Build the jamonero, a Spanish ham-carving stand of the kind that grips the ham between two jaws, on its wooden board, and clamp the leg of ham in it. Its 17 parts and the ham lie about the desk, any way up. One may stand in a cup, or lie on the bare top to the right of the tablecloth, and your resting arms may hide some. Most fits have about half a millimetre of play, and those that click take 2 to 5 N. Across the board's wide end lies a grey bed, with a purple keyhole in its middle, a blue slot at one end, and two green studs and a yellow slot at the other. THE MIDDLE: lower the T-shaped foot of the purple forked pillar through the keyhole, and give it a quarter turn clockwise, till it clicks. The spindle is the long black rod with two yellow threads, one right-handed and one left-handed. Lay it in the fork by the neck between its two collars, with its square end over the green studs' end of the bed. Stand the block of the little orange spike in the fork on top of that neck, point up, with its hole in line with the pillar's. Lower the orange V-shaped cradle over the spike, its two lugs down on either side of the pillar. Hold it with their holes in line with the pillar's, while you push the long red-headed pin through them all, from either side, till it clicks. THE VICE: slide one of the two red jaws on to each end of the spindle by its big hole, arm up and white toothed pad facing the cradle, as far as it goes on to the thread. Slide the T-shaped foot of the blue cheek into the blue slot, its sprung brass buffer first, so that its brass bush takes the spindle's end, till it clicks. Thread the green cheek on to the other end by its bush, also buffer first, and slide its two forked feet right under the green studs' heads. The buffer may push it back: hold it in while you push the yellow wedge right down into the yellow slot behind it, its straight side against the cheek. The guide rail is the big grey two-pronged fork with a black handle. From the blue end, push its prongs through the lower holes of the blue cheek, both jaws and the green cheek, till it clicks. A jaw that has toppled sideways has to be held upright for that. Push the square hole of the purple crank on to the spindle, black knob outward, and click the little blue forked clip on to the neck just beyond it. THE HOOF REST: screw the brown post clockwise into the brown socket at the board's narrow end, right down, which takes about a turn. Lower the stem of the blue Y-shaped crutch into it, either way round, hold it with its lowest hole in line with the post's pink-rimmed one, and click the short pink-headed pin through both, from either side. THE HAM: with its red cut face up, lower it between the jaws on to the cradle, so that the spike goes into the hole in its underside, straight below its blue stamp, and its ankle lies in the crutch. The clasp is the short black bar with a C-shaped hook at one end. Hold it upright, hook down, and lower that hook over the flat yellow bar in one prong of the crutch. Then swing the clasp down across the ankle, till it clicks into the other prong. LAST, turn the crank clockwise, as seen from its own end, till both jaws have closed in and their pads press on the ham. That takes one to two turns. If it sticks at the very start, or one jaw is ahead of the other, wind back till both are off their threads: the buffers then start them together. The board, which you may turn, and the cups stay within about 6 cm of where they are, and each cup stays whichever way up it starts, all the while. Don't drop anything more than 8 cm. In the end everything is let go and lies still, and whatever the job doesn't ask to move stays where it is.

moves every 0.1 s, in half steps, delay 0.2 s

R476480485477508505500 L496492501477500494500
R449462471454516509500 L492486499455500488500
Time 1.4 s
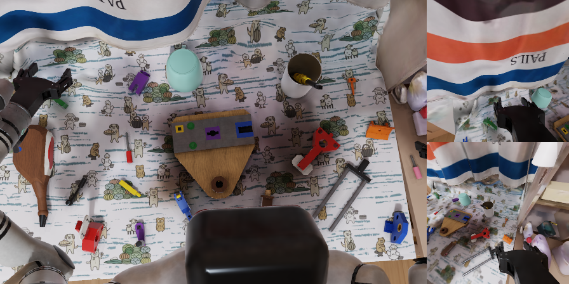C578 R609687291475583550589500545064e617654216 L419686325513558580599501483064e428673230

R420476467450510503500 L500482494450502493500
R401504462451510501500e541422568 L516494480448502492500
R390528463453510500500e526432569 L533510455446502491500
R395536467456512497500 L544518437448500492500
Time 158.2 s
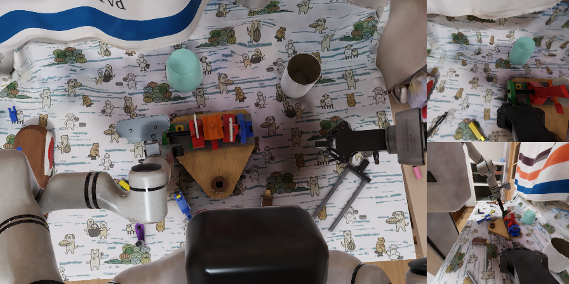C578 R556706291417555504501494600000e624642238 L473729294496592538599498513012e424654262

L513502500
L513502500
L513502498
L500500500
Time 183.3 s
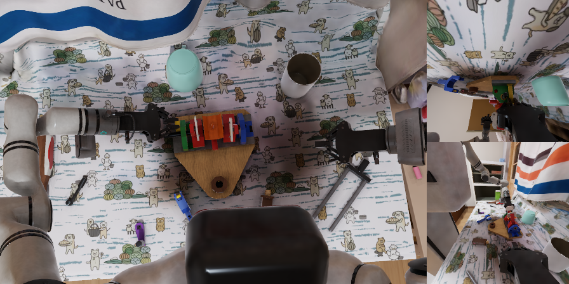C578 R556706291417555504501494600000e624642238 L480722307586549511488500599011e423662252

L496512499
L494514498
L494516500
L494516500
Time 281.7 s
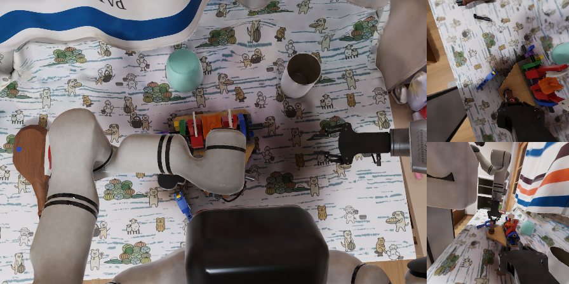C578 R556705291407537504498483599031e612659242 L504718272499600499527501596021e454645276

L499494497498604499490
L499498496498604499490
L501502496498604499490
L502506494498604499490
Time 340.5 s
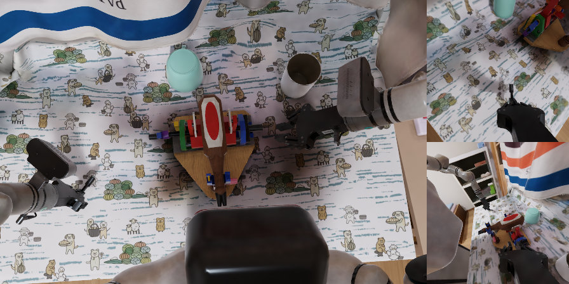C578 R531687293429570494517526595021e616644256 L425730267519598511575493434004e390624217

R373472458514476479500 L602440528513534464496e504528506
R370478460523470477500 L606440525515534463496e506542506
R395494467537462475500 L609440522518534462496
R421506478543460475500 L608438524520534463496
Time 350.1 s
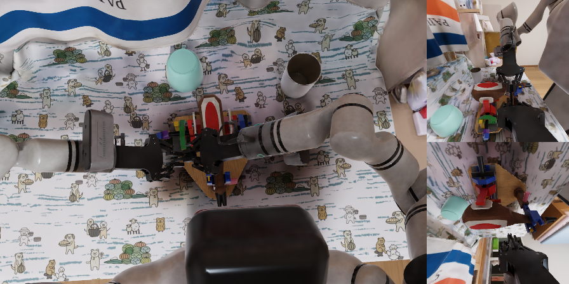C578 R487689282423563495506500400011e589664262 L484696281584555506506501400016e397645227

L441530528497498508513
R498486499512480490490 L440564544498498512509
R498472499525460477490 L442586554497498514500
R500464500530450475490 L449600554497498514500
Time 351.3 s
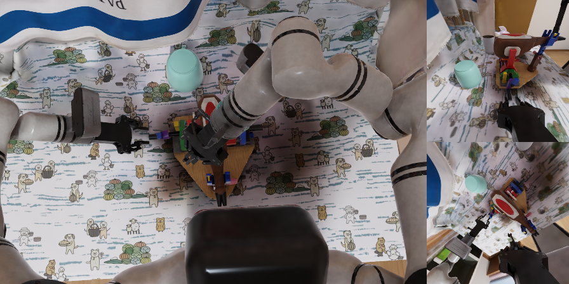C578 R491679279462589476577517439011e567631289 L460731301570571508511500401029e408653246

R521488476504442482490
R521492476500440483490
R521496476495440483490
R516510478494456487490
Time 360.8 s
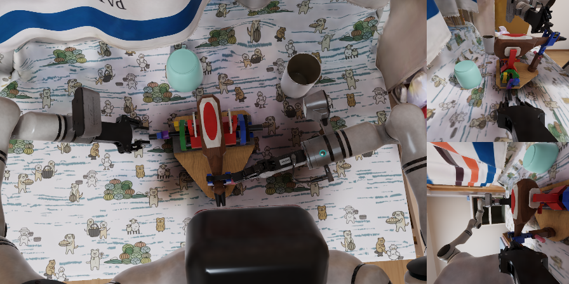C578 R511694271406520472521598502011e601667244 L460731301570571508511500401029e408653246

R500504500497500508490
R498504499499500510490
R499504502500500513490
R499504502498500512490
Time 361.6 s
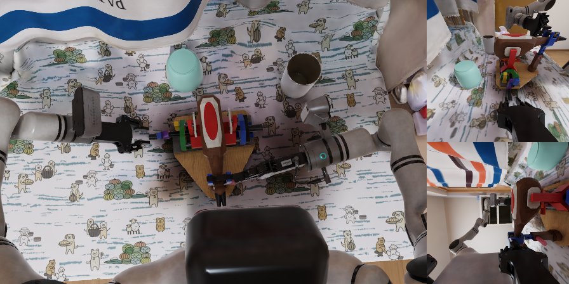C578 R511695271404506472506600500011e595670247 L460731301570571508511500401029e408653246

R497506501499500510490
R497504501497500508490
R499506502
R499508502
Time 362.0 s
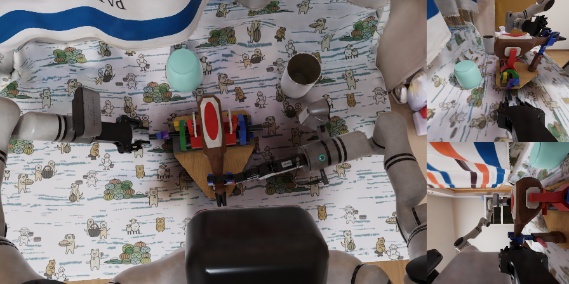C578 R511696271404498472498600500011e592670249 L460731301570571508511500401029e408653246

R500510500
R500510500
R499510502
R499510502
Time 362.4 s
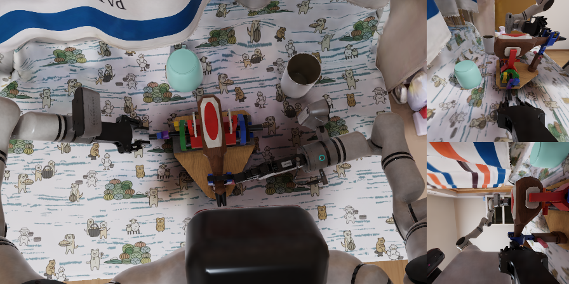C578 R511696271404496472496600499011e591670251 L460731301570571508511500401029e408653246

R497510501
R498510499
R500510500
R499510502
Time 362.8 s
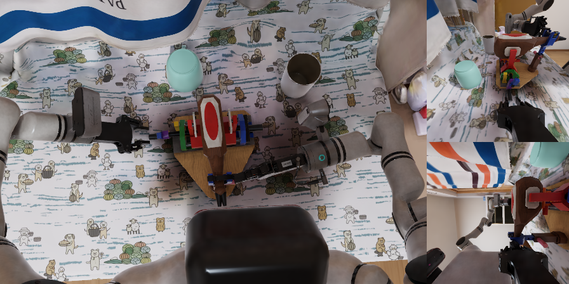C578 R511696271404496472496600499011e591670251 L460731301570571508511500401029e408653246

R497510501
R497510501
R500504500501500498514
R500498500500500500508
R500498500500500500506
hold
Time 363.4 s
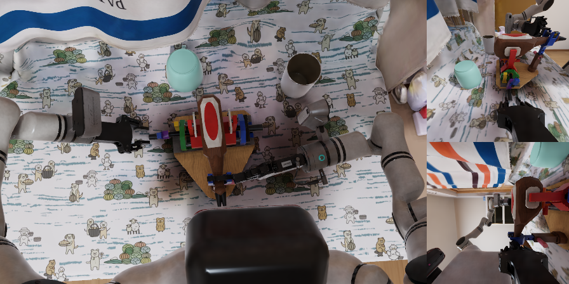C578 R511696271404496472496600499016e591670251 L460731301570571508511500401029e408653246

hold
hold
R511500504 L504506499
R523500506 L511512500
R530502511 L515516499
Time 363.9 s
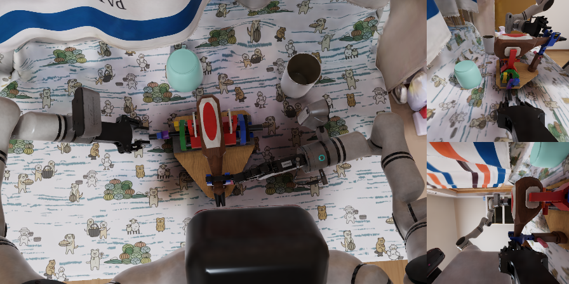C578 R512696271404496472496600499019e591670251 L460731301570571508511500401029e409653246

R523500508 L513512500
R522502510501502496500 L508508501
R526504511502504494500 L506506502
R529506513500504494500 L506506502
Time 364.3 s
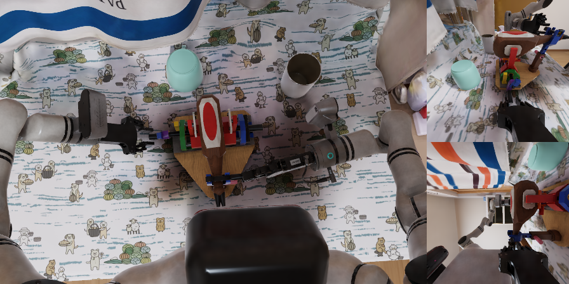C578 R516696272404496472496600499019e592669254 L463733301570571508511500401029e410654246

R529506513500504494500 L506508502
R529506515503506492500 L506508502
R529506515503506492500 L506508502
R520506509501504496500 L504504501
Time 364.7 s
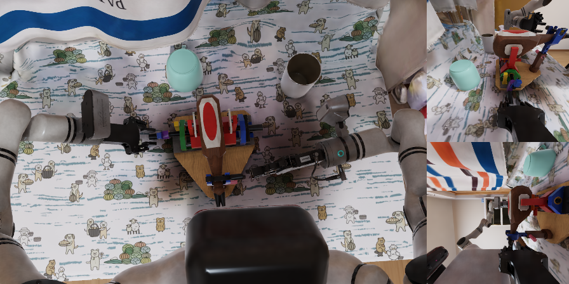C578 R521697274403500475500600500019e595667253 L464734301570570508511500401029e410655247

R520506509502504494500 L502504501
R524506511503504492500
R529508515503506491500 L502504501
R528508516501508490500 L502504501
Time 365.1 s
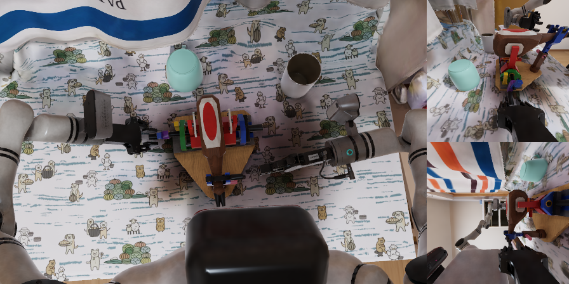C578 R526698276403504477503600501019e598666252 L465735301570570508511500401029e411655247

R529508515501508490500 L502504501
R529510515503508491500
R529510515503506491500 L501502503
R527508514501506490500 L501504503
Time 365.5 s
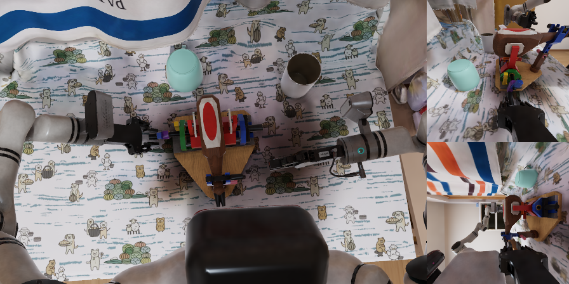C578 R531699279402510482509600502019e602664250 L465736301571570508511500401029e411656247

R527508514501506490500 L502502501500500500471
R529508513503506491500 L500502500500500500471
R529508515503506491500 L500500500500500500482
R529510515503508491500 L500500500500500500487
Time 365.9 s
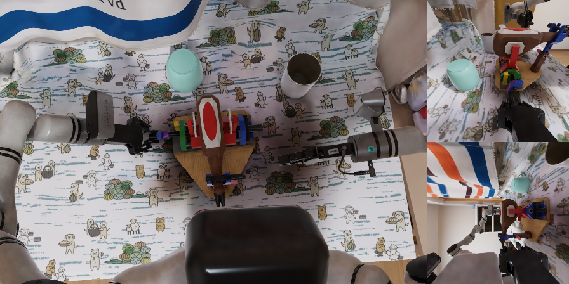C578 R535700281402515486514599503019e605663248 L465736301571570508511500401018e412656247

R529510515501508490500 L500500500500500500487
R529510513501506490500 L500500500500500500487
R529508515503506491500
R527508514503506491500
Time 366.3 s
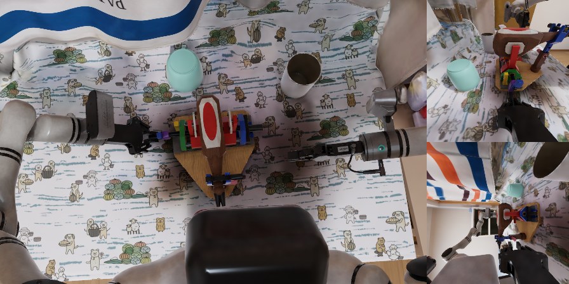C578 R541702284403521491521598503019e608661246 L465736301571570508511500401013e412656247

R526508511501506492500
R524506511501506492500
R522506510503504492500
R520506509502504494500
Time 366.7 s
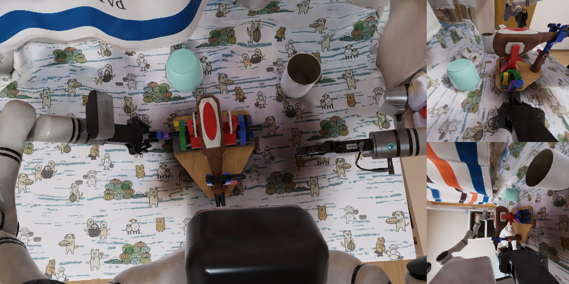C578 R546703286404526495526596504019e610659245 L465736301571570508511500401013e412656247

R518506509500504494500
R516506508502504494500
R514506507502504494500
R512506507
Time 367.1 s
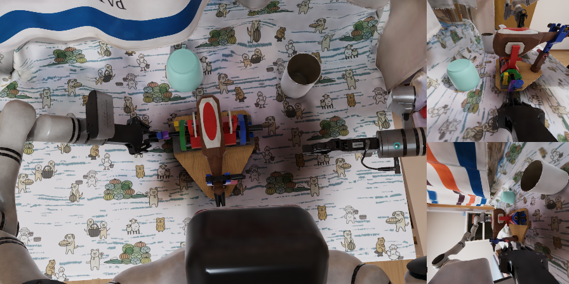C578 R549703288405530498530595504019e612658244 L465736301571570508511500401013e412656247

R512504507501502496500
R511502506
R511502506501502496500
R509504503
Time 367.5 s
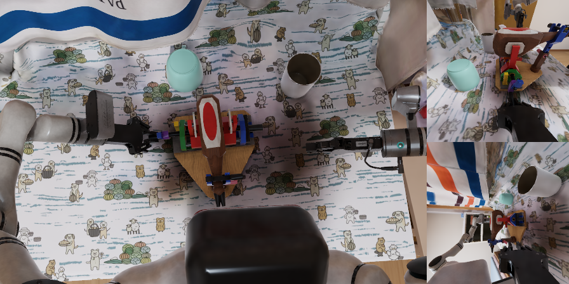C578 R551704289405532500532595504019e613658244 L465736301571570508511500401013e412656247

R509504503501502496500
R509504503
R509504505499502496500
R509504505
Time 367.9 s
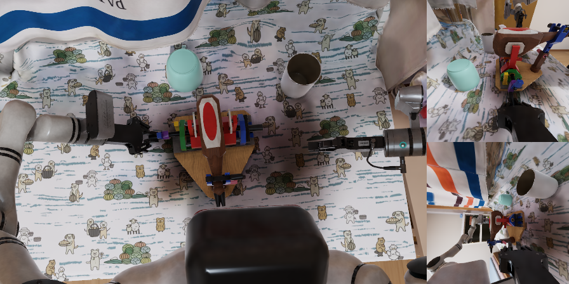C578 R553704289406533501533594505019e613657244 L465736301571570508511500401013e412656247

R509502505501502496500
R509502505
R509502503
R509504503501502496500
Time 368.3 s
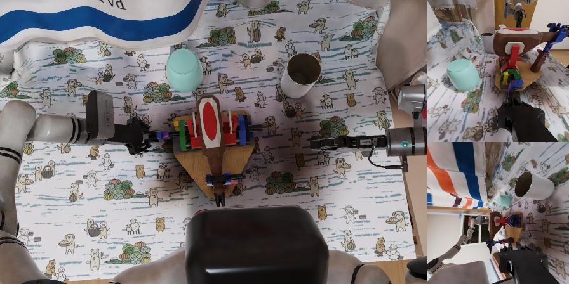C578 R554705290406535502535594504019e614657243 L465736301571570508511500401013e412656247

R509502503
R507502505
R505502504
R504502501
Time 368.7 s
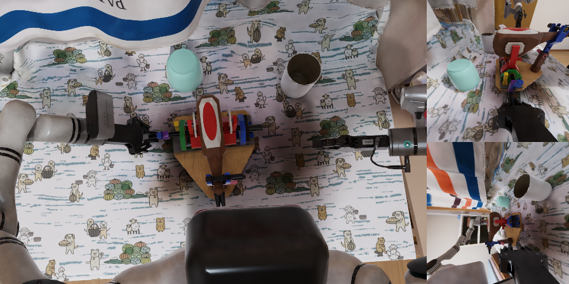C578 R555705291407536503536593504019e614656243 L465736301571570508511500401014e412656247

R504502501
hold
hold
hold
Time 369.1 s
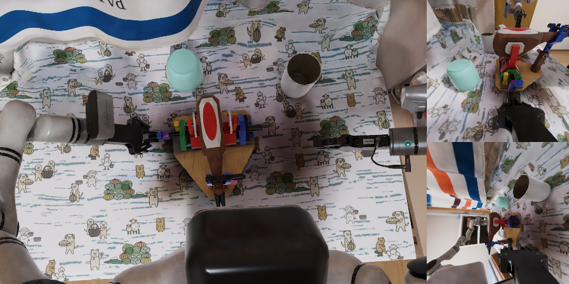C578 R555705291407536503536593504019e614656243 L465736301571570508511500401014e412656247

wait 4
L500498506
L498498512
L500496513
L500494513
L500494513
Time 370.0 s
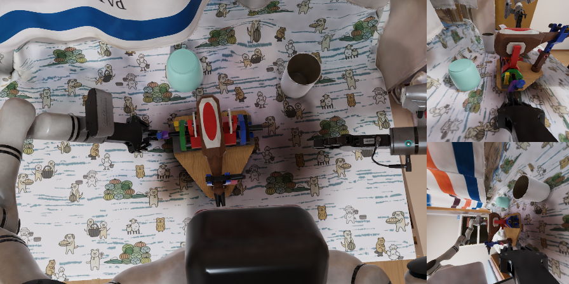C578 R556705291407536503536593504019e614656244 L465736303570570508511500401014e412655249

L500494513
L500492511
L500490511
L500490511
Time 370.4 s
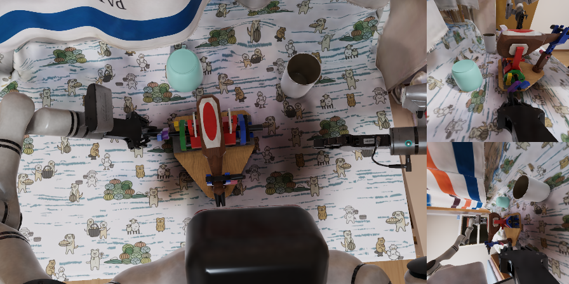C578 R556705291407536503536593504019e614656244 L465735305570571508511500401014e413655251

L499488510
L499488510
L499488508
L501488509
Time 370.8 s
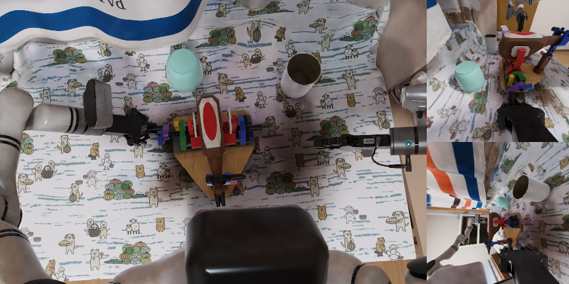C578 R556705291407536503536593504019e614656244 L465733306570571508511500401014e413654252

L502486507
L500486506
L501486504
L501486504
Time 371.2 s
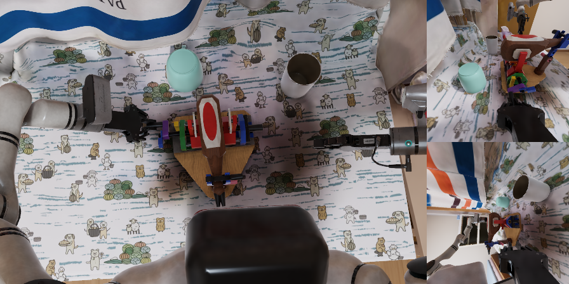C578 R556705291407536503536593504019e614656244 L465731308570571508511500401014e413653253

L501486504
L501484503
L500484500
L500486500
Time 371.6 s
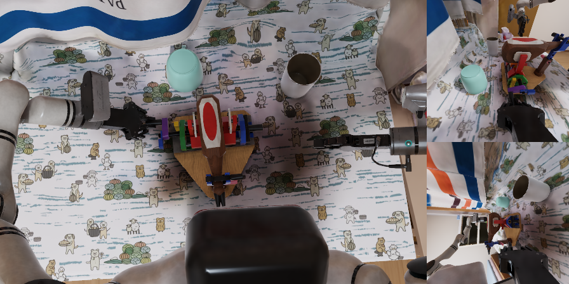C578 R556705291407536503536593504019e614656244 L465729309570571508511500401014e412652253

L499488497
L499486496
L499488496
L499488496
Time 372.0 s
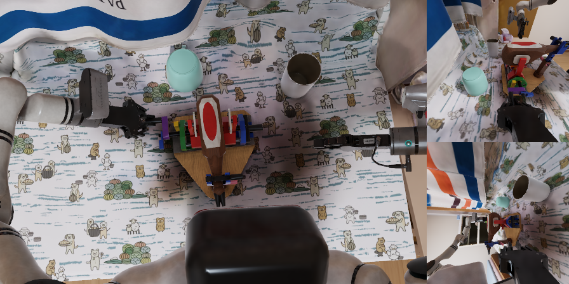C578 R556705291407536503536593504019e614656244 L465726309570571508511500401014e411651253

L500488494
L500488494
L498490493
L499490491
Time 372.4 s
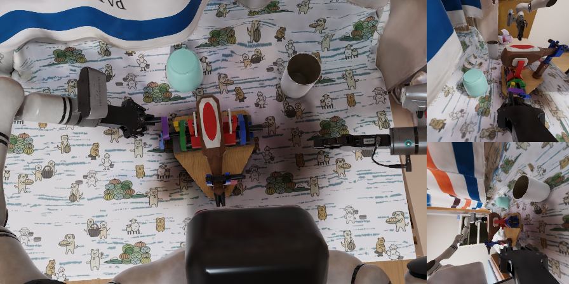C578 R556705291407536503536593504019e614656244 L465724309570571508511501401014e410650252

L499490491
L499492491
L500492489
L500492489
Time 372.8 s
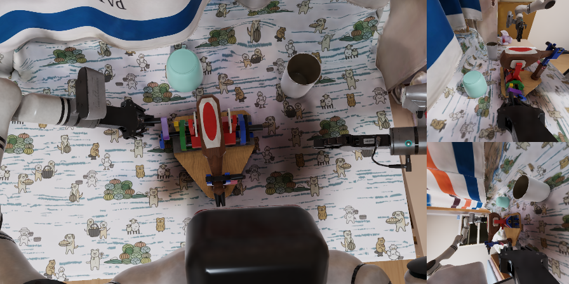C578 R556705291407536503536593504019e614656244 L465721308571570508511501401014e408649250

L500492489
L500492487
L500494487
L498498493
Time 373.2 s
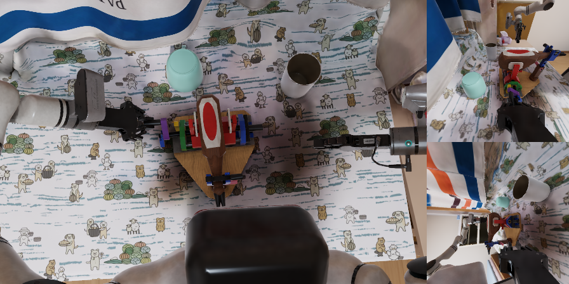C578 R556705291407536503536593504019e614656244 L465719306571570508511500401014e406649248

hold
hold
hold
L502494475
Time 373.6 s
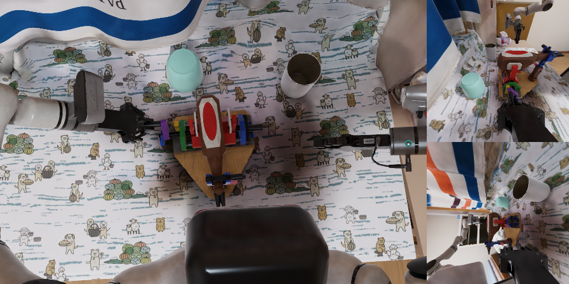C578 R556705291407536503536593504019e614656244 L465719305571570508511501401014e405648246

L504490453
L504502442
L504518442
L502534454
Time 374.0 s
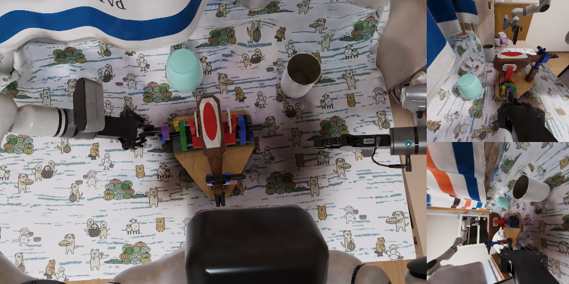C578 R556705291407536503536593504019e614656244 L466717299571570508511501401014e403649242

L501544467
L502552484
L501556496
L501552515
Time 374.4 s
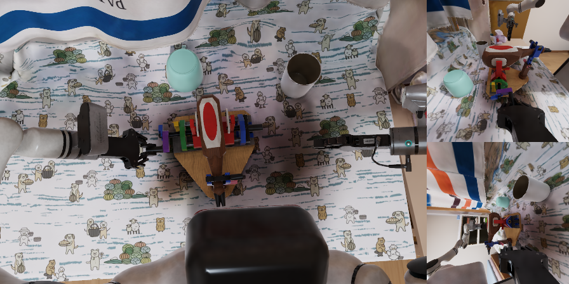C578 R556705291407536503536593504019e614656244 L466723291571570508511500401014e402651234

L500548530
L499532538
L499518538
L499510533
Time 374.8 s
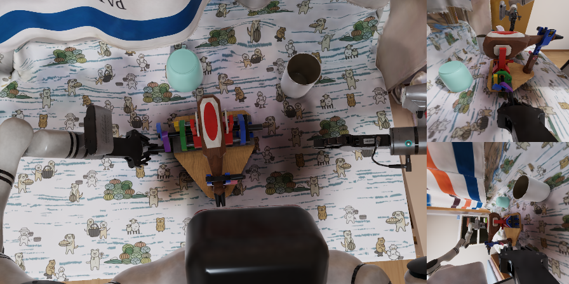C578 R556705291407536503536593504019e614656244 L466734294571570508511500401014e407656239

L501504522
L500498517
L500496517
L500494519
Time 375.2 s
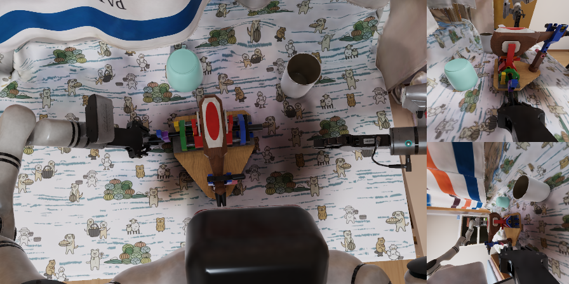C578 R556705291407536503536593504019e614656244 L465736299571570508511500401014e411656245

L500494517
L500494517
L500494517
L500494517
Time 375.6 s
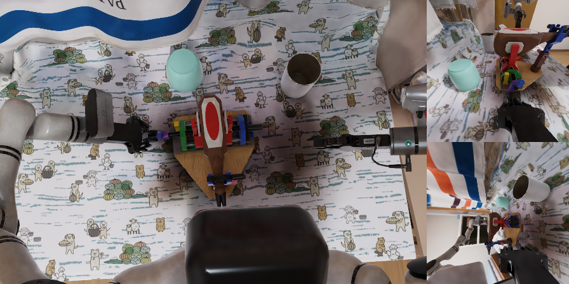C578 R556705291407536503536593504019e614656244 L465735302570571508511500401014e412655248

L502494513
L501496509
L501498504
hold
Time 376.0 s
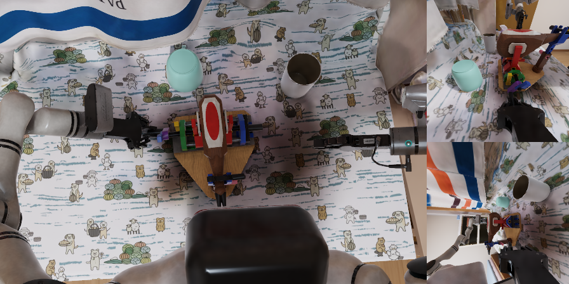C578 R556705291407536503536593504019e614656244 L465735304570571508511500401014e413655251

hold
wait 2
L502496507
L501492509
L500490511
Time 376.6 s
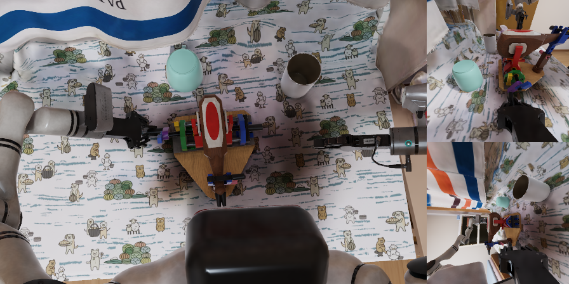C578 R556705291407536503536593504019e614656244 L465735305570571508511500401014e413654251

L499490508
L499488508
L499488508
L499488508
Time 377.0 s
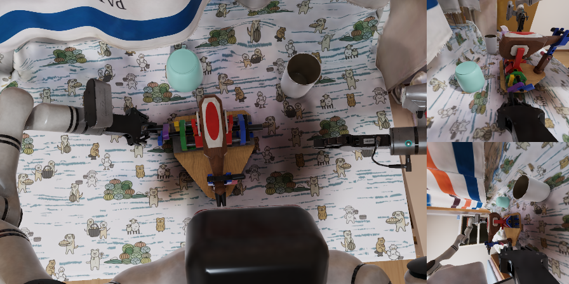C578 R556705291407536503536593504019e614656244 L465733307570571508511500401014e413654252

L500488506
L501488504
L499486504
L499484504
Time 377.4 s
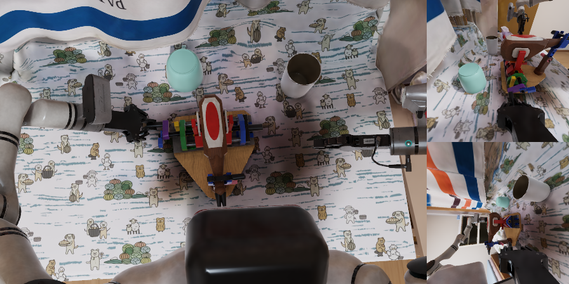C578 R556705291407536503536593504019e614656244 L465731308570571508511500401014e413653253

L499486504
L499486502
L500484500
L500484500
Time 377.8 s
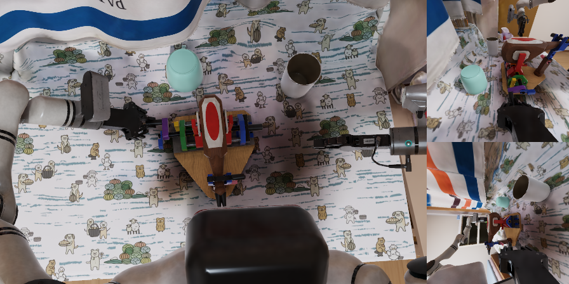C578 R556705291407536503536593504019e614656244 L465729309570571508511500401014e412652253

L501486498
L501486498
L501486498
L499486496
